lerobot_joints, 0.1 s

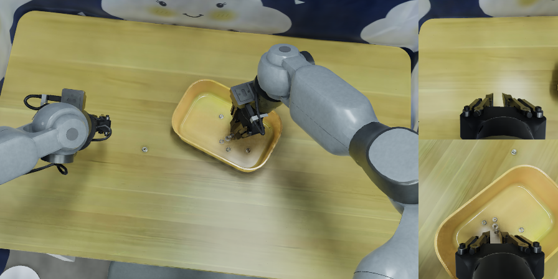R joints 21 71 -93 57 32 2 -57, 531 -54 34, -14 24 -96, 87 50 0, 20. L joints -13 -34 74 -99 -120 24 -47, 515 251 92, 43 0 -90, 0 -100 0, 21. Camera 114 -41 1333, 29 3 -96, 11 -99 0
{"right_j1.pos": 20.9, "right_j2.pos": 70.6, "right_j3.pos": -92.9, "right_j4.pos": 57.3, "right_j5.pos": 32.3, "right_j6.pos": 1.7, "right_j7.pos": -57.1, "right_grip.pos": 23, "left_j1.pos": -12.9, "left_j2.pos": -33.6, "left_j3.pos": 73.7, "left_j4.pos": -99.2, "left_j5.pos": -119.8, "left_j6.pos": 23.6, "left_j7.pos": -47.0, "left_grip.pos": 23}

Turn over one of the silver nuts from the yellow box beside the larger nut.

{"right_j1.pos": 21.1, "right_j2.pos": 70.6, "right_j3.pos": -92.8, "right_j4.pos": 57.3, "right_j5.pos": 32.3, "right_j6.pos": 1.7, "right_j7.pos": -57.1, "right_grip.pos": 23, "left_j1.pos": -12.9, "left_j2.pos": -33.6, "left_j3.pos": 73.7, "left_j4.pos": -99.2, "left_j5.pos": -119.8, "left_j6.pos": 23.6, "left_j7.pos": -47.0, "left_grip.pos": 24}
